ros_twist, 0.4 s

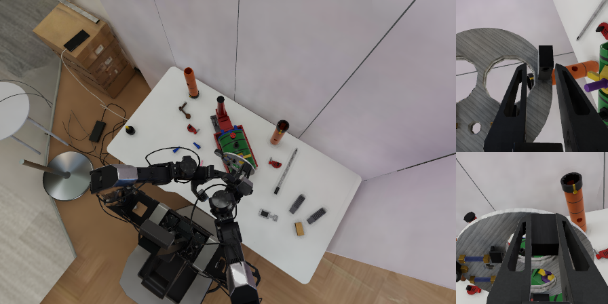R 360 -112 412, 98 6 -18, 0 -95 -30, 20. L 313 -56 309, 49 -80 -35, -19 29 -94, 24. Camera 165 -159 1323, 22 14 -97, 53 -85 0

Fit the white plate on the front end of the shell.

right_twist: {linear: {x: 0.000, y: 0.000, z: 0.000}, angular: {x: 0.00, y: 0.00, z: 0.00}}
right_gripper: {position: 0.000}
left_twist: {linear: {x: -0.020, y: 0.029, z: 0.016}, angular: {x: 0.00, y: 0.00, z: 0.00}}
left_gripper: {position: 0.025}
